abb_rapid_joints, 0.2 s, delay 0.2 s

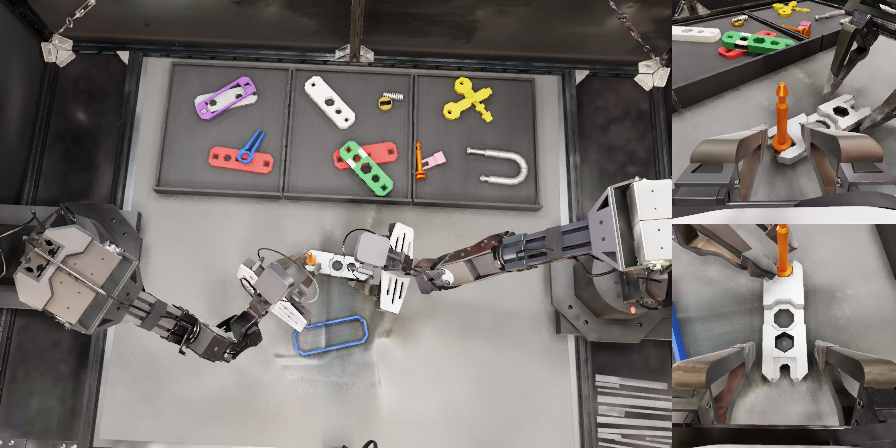R joints 3 16 41 -128 12 136, 7 -23 17, 9 66 -74, 99 -14 0, 51. L joints -28 29 39 92 64 -155, 12 64 29, 70 -58 -41, -64 -77 1, 25. Camera -164 10 1061, 23 1 -97, 5 -100 0
T_ROB_R: MoveAbsJ [3.3,15.5,40.9,-127.9,12.1,136.4], vmax, fine, tool0;
T_ROB_R: g_MoveTo 50.5;
T_ROB_L: MoveAbsJ [-27.7,28.9,38.6,92.5,64.4,-154.6], vmax, fine, tool0;
T_ROB_L: g_MoveTo 25.5;

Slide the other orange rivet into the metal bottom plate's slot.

T_ROB_R: MoveAbsJ [3.4,16.0,40.3,-126.6,11.8,135.3], vmax, fine, tool0;
T_ROB_R: g_MoveTo 51.4;
T_ROB_L: MoveAbsJ [-27.7,28.3,38.8,92.7,64.6,-154.6], vmax, fine, tool0;
T_ROB_L: g_MoveTo 26.0;
